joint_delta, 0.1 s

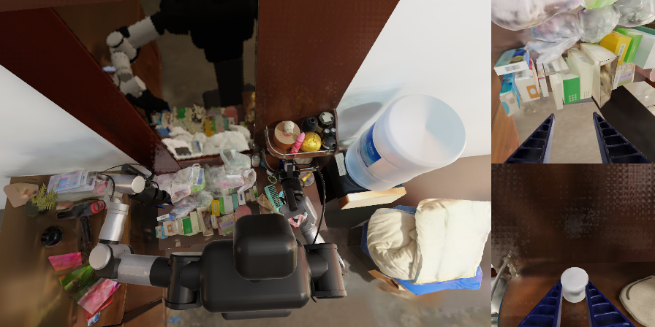R joints 0 -19 18 -121 15 40 -58, 479 -192 167, 95 6 -31, 7 -100 0, 26. L joints -16 77 -5 -94 94 98 69, 274 382 172, -12 -28 -95, 17 -95 26, 46. Camera 73 16 1331, 32 -1 -95, -6 -100 -1

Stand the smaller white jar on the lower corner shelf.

R451483500516454563490490 L500500500500500500500499
